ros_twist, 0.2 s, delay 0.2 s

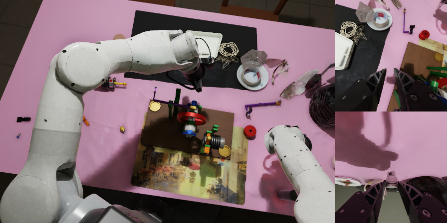R 578 -396 65, 39 -59 -70, 83 56 0, 27. L 562 95 142, 20 -33 -92, -75 -66 7, 18. Camera 152 -5 960, 28 17 -95, 53 -85 0

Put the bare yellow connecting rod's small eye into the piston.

right_twist: {linear: {x: 0.000, y: 0.000, z: 0.000}, angular: {x: 0.00, y: 0.00, z: 0.00}}
right_gripper: {position: 0.000}
left_twist: {linear: {x: 0.056, y: 0.177, z: 0.008}, angular: {x: -0.06, y: -0.24, z: 0.83}}
left_gripper: {position: 0.018}
